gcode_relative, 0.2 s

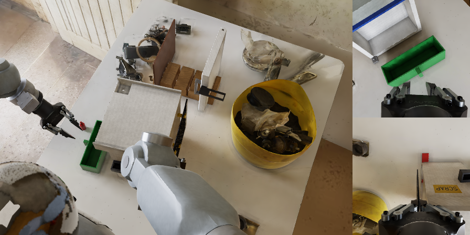R 335 -54 242, 38 10 -92, -24 97 0, 4. L 337 288 64, 11 -51 -85, -93 24 -26, 34. Camera 43 -229 1156, 40 22 -89, 47 -88 0

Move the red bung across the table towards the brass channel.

T1 G91 G1 X3.0 Y-9.6 Z1.0 A0.0 B0.0 C0.1 S0.0
T2 G91 G1 X1.6 Y1.2 Z0.3 A5.4 B-2.5 C-3.9 S34.2
